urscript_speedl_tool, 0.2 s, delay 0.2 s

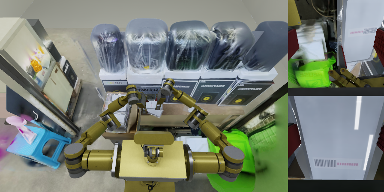R 83 1147 628, -22 97 4, -6 3 -100, 78. L 4 1073 569, 27 95 14, 6 -16 99, 81. Camera 1432, -2 85 53, 100 2 0

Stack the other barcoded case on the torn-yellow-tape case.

speedl(in_tool([-0.044, 0.088, -0.085, 0.07, 0.07, 0.05]), a=5) # right
rq_move(59) # right
speedl(in_tool([0.000, 0.000, 0.000, 0.00, 0.00, 0.00]), a=5) # left
rq_move(0) # left
